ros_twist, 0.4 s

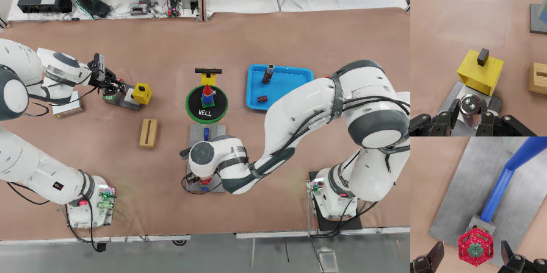R 31 25 81, 0 0 -100, 39 -92 0, 76. L 455 399 126, 11 -63 -77, -99 -15 -2, 29. Camera -194 11 1120, 37 1 -93, -3 -100 -2

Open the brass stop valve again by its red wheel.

right_twist: {linear: {x: -0.001, y: -0.001, z: -0.002}, angular: {x: 0.00, y: 0.00, z: 0.00}}
right_gripper: {position: 0.076}
left_twist: {linear: {x: 0.014, y: -0.026, z: -0.024}, angular: {x: -0.22, y: -0.03, z: 0.04}}
left_gripper: {position: 0.000}
